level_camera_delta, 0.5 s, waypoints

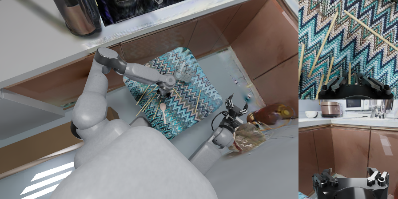R 540 874 247, 57 27 77, 80 0 -59, 88. L 99 1106 322, 0 100 -1, 93 0 -36, 18. Camera 1148, 0 96 26, 100 0 0

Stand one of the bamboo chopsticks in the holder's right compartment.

L497531505500501500499
